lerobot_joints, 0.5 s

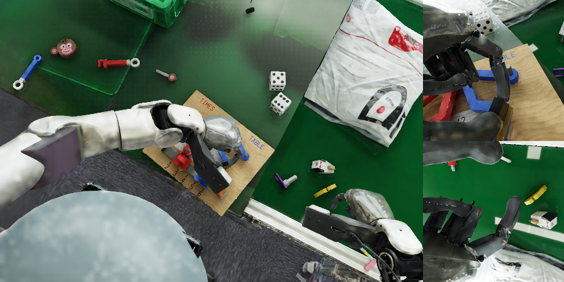R joints -38 -51 45 -97 16 40 6, 365 -287 144, -26 17 -95, 90 40 -17, 36, tips 93 96 104, 39 147 135, 15 103 70, -4 109 76, -20 104 68. L joints -50 3 -68 -54 -31 -22 -9, 374 -9 75, -29 -23 -93, -71 71 4, 14, tips 91 -111 95, 40 -134 130, 15 -102 70, -3 -112 70, -17 -107 70. Camera 141 -94 1157, 24 13 -96, 47 -88 0
{"right_j1.pos": -37.7, "right_j2.pos": -51.1, "right_j3.pos": 44.8, "right_j4.pos": -97.1, "right_j5.pos": 15.9, "right_j6.pos": 40.4, "right_j7.pos": 6.1, "right_grip.pos": 40, "right_thumb_x.pos": 93.2, "right_thumb_y.pos": 96.2, "right_thumb_z.pos": 104.3, "right_index_x.pos": 39.4, "right_index_y.pos": 147.4, "right_index_z.pos": 135.4, "right_middle_x.pos": 14.8, "right_middle_y.pos": 103.2, "right_middle_z.pos": 69.6, "right_ring_x.pos": -3.6, "right_ring_y.pos": 108.7, "right_ring_z.pos": 76.2, "right_little_x.pos": -19.6, "right_little_y.pos": 104.4, "right_little_z.pos": 68.1, "left_j1.pos": -49.7, "left_j2.pos": 3.0, "left_j3.pos": -67.6, "left_j4.pos": -53.5, "left_j5.pos": -31.3, "left_j6.pos": -22.3, "left_j7.pos": -8.5, "left_grip.pos": 16, "left_thumb_x.pos": 91.4, "left_thumb_y.pos": -111.2, "left_thumb_z.pos": 94.9, "left_index_x.pos": 40.0, "left_index_y.pos": -133.7, "left_index_z.pos": 130.0, "left_middle_x.pos": 15.2, "left_middle_y.pos": -101.6, "left_middle_z.pos": 70.0, "left_ring_x.pos": -2.6, "left_ring_y.pos": -112.0, "left_ring_z.pos": 70.2, "left_little_x.pos": -17.0, "left_little_y.pos": -107.0, "left_little_z.pos": 70.0}

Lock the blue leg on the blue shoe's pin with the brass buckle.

{"right_j1.pos": -37.7, "right_j2.pos": -51.2, "right_j3.pos": 44.8, "right_j4.pos": -97.1, "right_j5.pos": 16.0, "right_j6.pos": 40.4, "right_j7.pos": 6.0, "right_grip.pos": 45, "right_thumb_x.pos": 93.1, "right_thumb_y.pos": 96.6, "right_thumb_z.pos": 104.3, "right_index_x.pos": 39.4, "right_index_y.pos": 146.7, "right_index_z.pos": 135.2, "right_middle_x.pos": 14.8, "right_middle_y.pos": 103.2, "right_middle_z.pos": 69.7, "right_ring_x.pos": -3.6, "right_ring_y.pos": 108.7, "right_ring_z.pos": 76.2, "right_little_x.pos": -19.6, "right_little_y.pos": 104.4, "right_little_z.pos": 68.1, "left_j1.pos": -50.8, "left_j2.pos": 1.3, "left_j3.pos": -67.6, "left_j4.pos": -51.7, "left_j5.pos": -30.8, "left_j6.pos": -26.1, "left_j7.pos": -6.2, "left_grip.pos": 0, "left_thumb_x.pos": 91.4, "left_thumb_y.pos": -111.1, "left_thumb_z.pos": 95.0, "left_index_x.pos": 40.0, "left_index_y.pos": -133.7, "left_index_z.pos": 130.0, "left_middle_x.pos": 15.2, "left_middle_y.pos": -101.6, "left_middle_z.pos": 70.1, "left_ring_x.pos": -2.6, "left_ring_y.pos": -112.0, "left_ring_z.pos": 70.2, "left_little_x.pos": -17.0, "left_little_y.pos": -107.0, "left_little_z.pos": 70.0}
